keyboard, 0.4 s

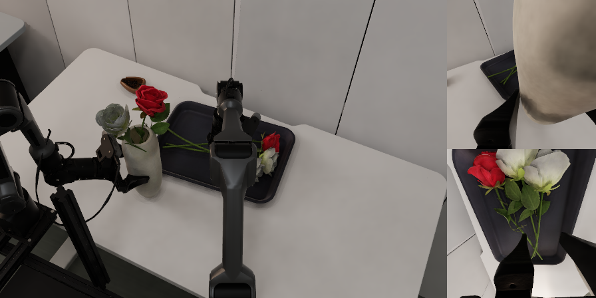R 4 1082 898, -3 99 13, -44 11 -89, 59. L -226 1070 793, 82 43 37, 41 0 -91, 93. Camera 1205, 0 78 62, 100 0 0

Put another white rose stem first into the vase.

R> d13 f54 s10 k4 e1 x21 L> x41
